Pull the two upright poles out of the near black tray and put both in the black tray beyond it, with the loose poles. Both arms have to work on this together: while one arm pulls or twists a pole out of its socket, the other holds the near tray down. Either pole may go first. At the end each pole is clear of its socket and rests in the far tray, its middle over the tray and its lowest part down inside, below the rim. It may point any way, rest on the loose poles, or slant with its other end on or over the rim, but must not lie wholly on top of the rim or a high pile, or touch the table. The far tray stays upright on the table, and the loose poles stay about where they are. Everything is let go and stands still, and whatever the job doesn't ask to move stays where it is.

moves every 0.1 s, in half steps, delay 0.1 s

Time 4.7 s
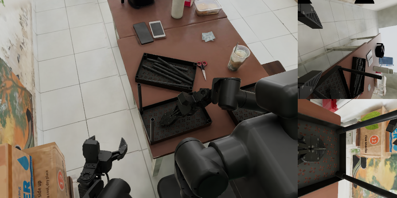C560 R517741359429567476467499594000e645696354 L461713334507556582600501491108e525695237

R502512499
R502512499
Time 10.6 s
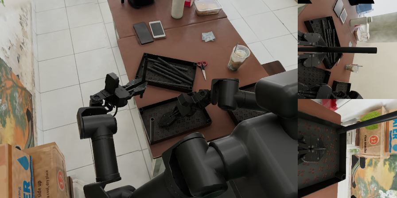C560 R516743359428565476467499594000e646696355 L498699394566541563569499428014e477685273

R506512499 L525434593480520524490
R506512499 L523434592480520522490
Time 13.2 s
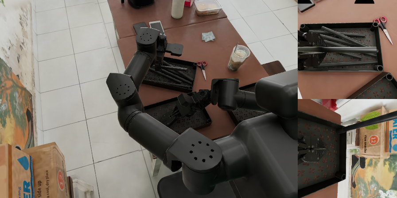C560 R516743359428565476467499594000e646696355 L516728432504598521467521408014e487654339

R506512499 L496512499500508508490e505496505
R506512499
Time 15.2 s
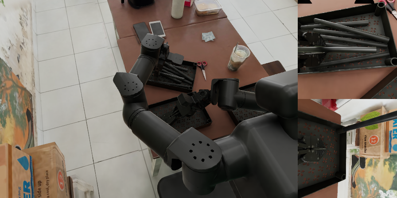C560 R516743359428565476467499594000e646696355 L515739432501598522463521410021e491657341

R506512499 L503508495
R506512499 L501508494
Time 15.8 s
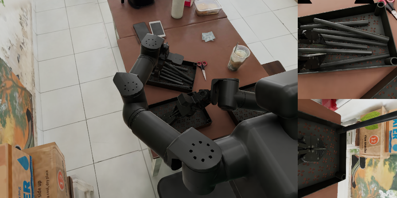C560 R516743359428565476467499594000e646696355 L515739432501598522462521410024e491657341

R506512499 L501462486500500500505
R506512499 L492436484501498494508
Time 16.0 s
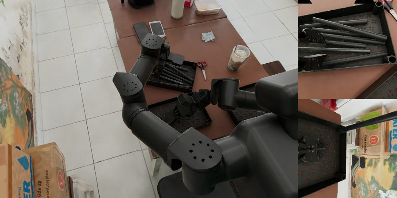C560 R516743359428565476467499594000e646696355 L516737431501598521462520410029e490656340

R506512499 L485426478502496490507
R506512499 L460424461503492480514
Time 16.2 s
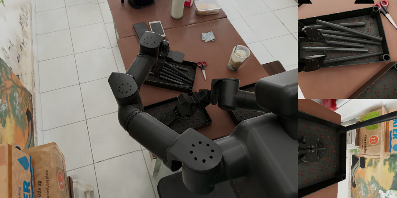C560 R516743359428565476467499594000e646696355 L515731429503598521463521409033e485654338

R506512499 L447430446503492470511
R506512499 L430434442504490466518
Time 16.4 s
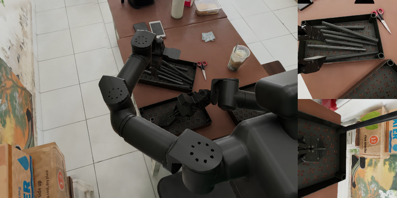C560 R516743359428565476467499594000e646696355 L508720423514596523469526409042e477652329

R506512499 L435442437503490464513
R506512499 L433446436503488464519
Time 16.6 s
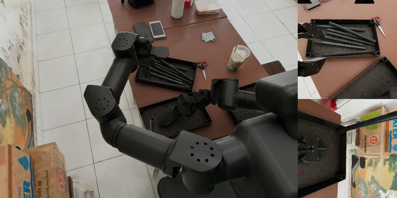C560 R516743359428565476467499594000e646696355 L502714417526593525476531408052e470651321

R506512499 L431446438503488464513
R506512499 L433446438503488464518
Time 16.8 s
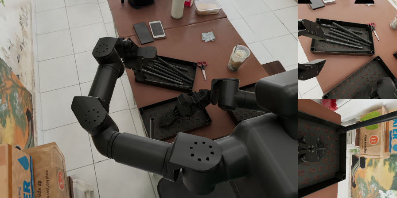C560 R516743359428565476467499594000e646696355 L497709412534590527482534408059e466650314

R506512499 L429446435503488464513
R506512499 L425448434502488466519
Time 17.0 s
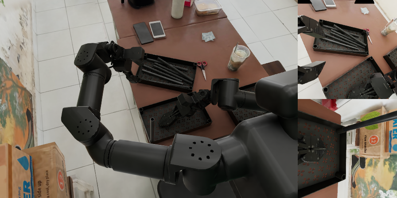C560 R516743359428565476467499594000e646696355 L490700404548582530492538408072e462649305

R506512499 L425448436502486466513
R506512499 L429450437500488465518
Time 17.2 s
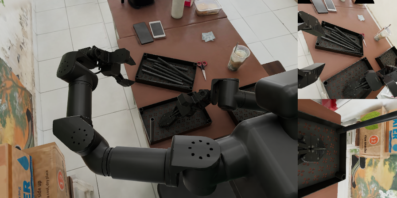C560 R516743359428565476467499594000e646696355 L484696400555577533499540408079e461648301

R506512499 L430452440500488467512
R506512499 L442462451501490471514
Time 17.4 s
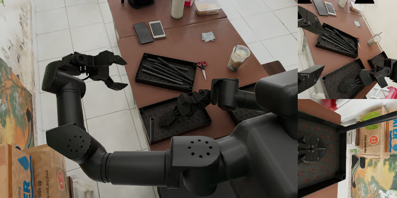C560 R516743359428565476467499594000e646696355 L478689394563569535507540409088e459647296

R506512499 L449470457499490477509
R506512499 L473490475499494487506
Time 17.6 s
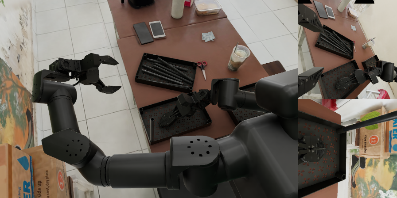C560 R516743359428565476467499594000e646696355 L471684388570561538516539409098e459647293

R506512499 L488502489
R506512499 L501506496
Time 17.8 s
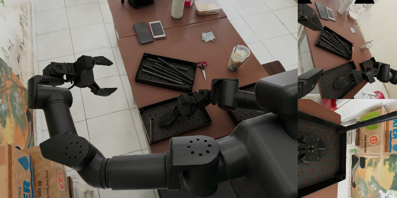C560 R516743359428565476467499594000e646696355 L470683387570560539517539410100e459647292

R506512499 L500504498
R506512499 L500504498
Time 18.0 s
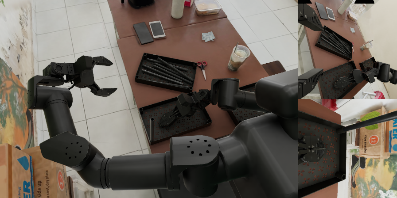C560 R516743359428565476467499594000e646696355 L470683387570560539517539410100e459647292

R506512499 L500504498
R506512499 L501504496
R506512499 L503504497
R506512499 L500504498
R506512499 L500504498
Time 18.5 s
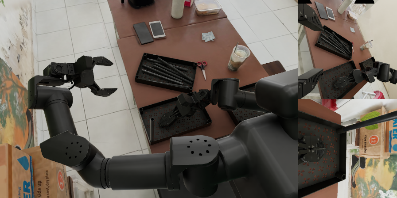C560 R516743359428565476467499594000e646696355 L470684387570560539517539409100e459647292

R506512499 L500504498
R506512499
R506512499 L500504498
R506512499 L500504498
R506512499
R506512499
R506512499 L503508495e500502498
R506512499 L512524484497502495500e500508492
R506512499 L525546467494506490500e501516486
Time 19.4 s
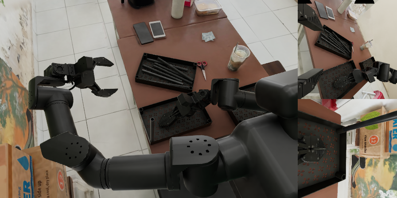C560 R516743359428565476467499594000e646696355 L471685386571559539517539409100e459648292

R506512499 L539568450489506485500e502524476
R506512499 L547580433486506480500e502528467
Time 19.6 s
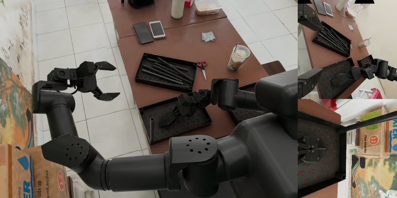C560 R516743359428565476467499594000e646696355 L475691382575556535517535408100e459650289

R506512499 L554584421487506476500e503528462
R506512499 L559584410486504472500e504526458
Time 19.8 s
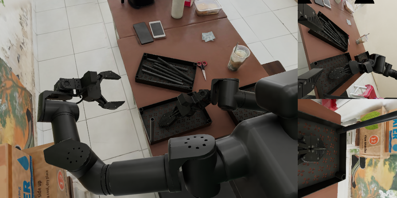C560 R516743359428565476467499594000e646696355 L480699374580551531517530406100e459653286

R506512499 L562578400484504471500e505522454
R506512499 L559570395482502471500e506516452
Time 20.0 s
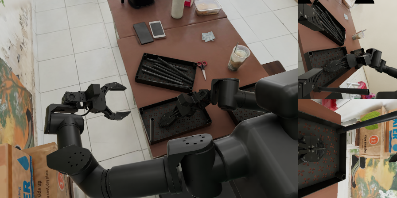C560 R516743359428565476467499594000e646696355 L485705367584545529519525405100e460655282

R506512499 L556558398482498471500e505510454
R506512499 L551548401482496473500e505504456
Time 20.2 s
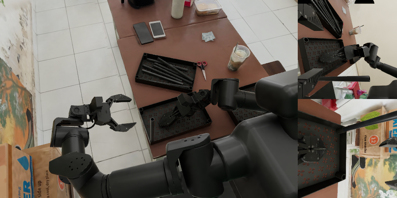C560 R516743359428565476467499594000e646696355 L492712355590535526522516404100e460657277

R506512499 L545536408483494475500e504500460
R506512499 L536526420485494478500e504496466
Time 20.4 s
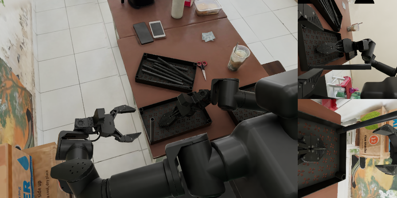C560 R516743359428565476467499594000e646696355 L496715348592530526524511404100e461657273

R506512499 L528520435488494483500e502496474
R506512499 L522512454491494487500e502496482
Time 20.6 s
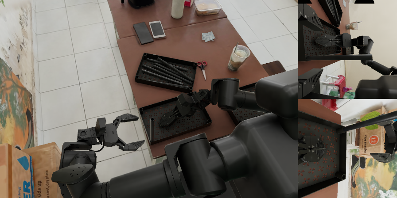C560 R516743359428565476467499594000e646696355 L499717341593524527527505404100e461656270

R506512499 L511506472494496492500e500496490
R506512499 L503502486e501498496
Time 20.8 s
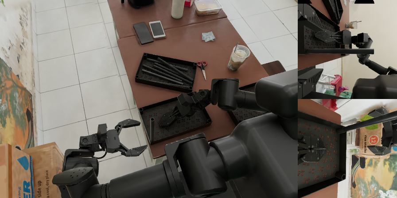C560 R516743359428565476467499594000e646696355 L501718337593521528529501404100e461656269

R506512499 L501500496
R506512499
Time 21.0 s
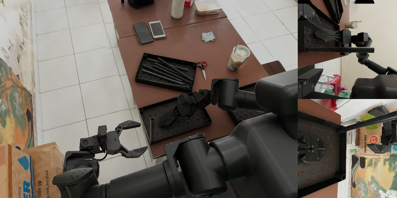C560 R516743359428565476467499594000e646696355 L502718336594521529529500404100e461656268

R506512499
R506512499
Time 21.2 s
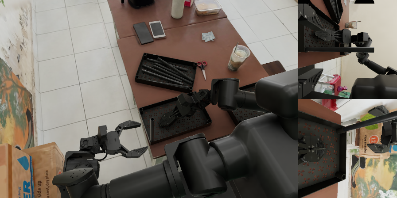C560 R516743359428565476467499594000e646696355 L502718336594521529529500404100e461656268

R506512499
R506512499
R506512499
R506512499
R506512499 L508502502500500500477
R506512499 L515504506500500500477
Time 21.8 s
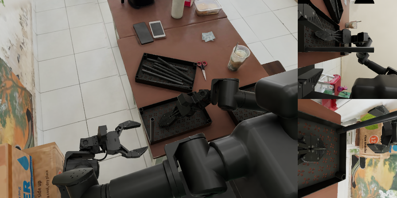C560 R516743359428565476467499594000e646696355 L502718336593521529529500404097e461656268

R506512499 L520504509500500500460
R506512499 L522504510500500500468
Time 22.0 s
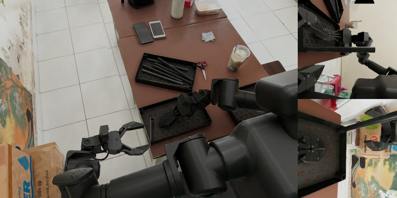C560 R516743359428565476467499594000e646696355 L504719336593522529529500404074e461656268

R506512499 L522502510500500498460
R506512499 L520502511500500498468
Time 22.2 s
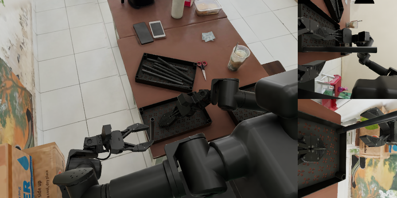C560 R516743359428565476467499594000e646696355 L506719337593521529529500404051e461656268

R506512499 L512502509500500500460
R506512499 L504498507502500500461
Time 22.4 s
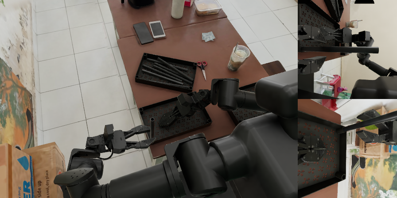C560 R516743359428565476467499594000e646696355 L507720337593521529529499404033e462656268

R506512499 L501496504502500500472
R508512500 L499496504502500499486
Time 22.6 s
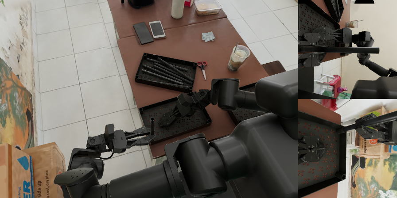C560 R516743359428565476467499594000e646696355 L508720338593521529530499404015e462657268

R508512500 L501496504502502499486
R506512499 L501496504502502500486
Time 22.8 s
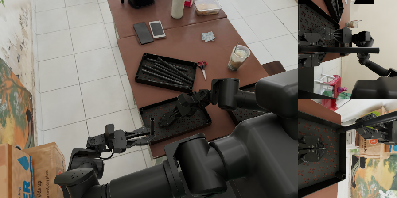C560 R516743359428565476467499594000e646696355 L508720338594521529529499404015e462657268

R506512499 L499488504
R506512499 L501480504
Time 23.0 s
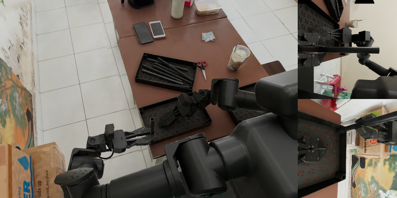C560 R516743359428565476467499594000e646696355 L508720338594521528529499404015e461656268

R508512500 L501472502
R508512500 L500468502
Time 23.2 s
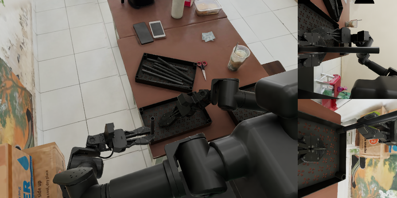C560 R516743359428565476467499594000e646696355 L508717338594521528529500404015e461654268

R506512499 L500468502
R506512499 L501470502
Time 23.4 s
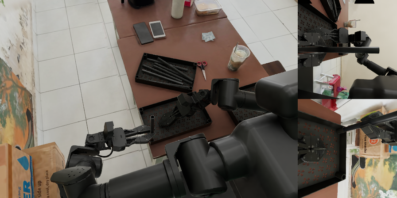C560 R516743359428565476467499594000e646696355 L508714338594521528529500404015e460651268

R508512500 L503466511501500502490
R506512499 L505462522505502505490
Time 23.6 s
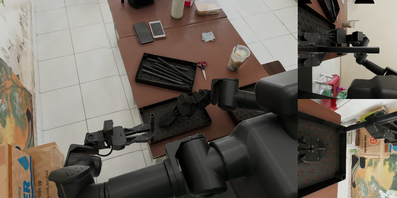C560 R516743359428565476467499594000e646696355 L508711339593522528529500404015e460648268

R506512499 L509452546511508513490
R506512499 L514446569516512520490
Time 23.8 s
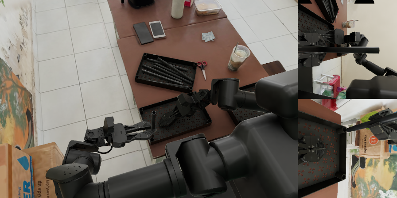C560 R516743359428565476467499594000e646696355 L509708342593525526526503404015e459645268

R508512500 L514436586521514524490
R508512500 L517432591523514524490
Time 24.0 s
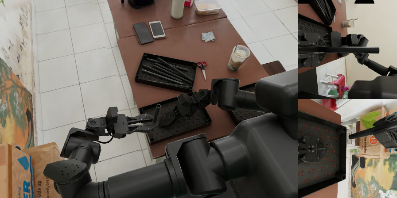C560 R516743359428565476467499594000e646696355 L510703349592532523521510403015e459644270

R506512499 L518430593525514525490
R506512499 L519430591522516526490
